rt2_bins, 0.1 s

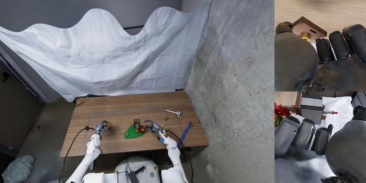R 448 -117 244, -6 95 30, -88 -19 44, 56, tips -76 -133 221, -76 -201 222, -31 -144 124, -10 -148 121, 4 -149 111. L 515 255 135, 29 -47 -83, 76 64 -9, 63, tips -60 126 229, -59 203 230, -23 143 133, -4 147 129, 11 154 118. Camera -90 -40 1311, 67 -1 -75, -6 -100 -3

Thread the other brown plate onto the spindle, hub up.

0 128 128 128 128 128 128 99 128 128 128 128 128 128 128 128 128 128 128 128 128 128 128 127 114 139 126 128 119 200 128 128 128 128 128 128 128 128 128 128 128 128 128 128 128
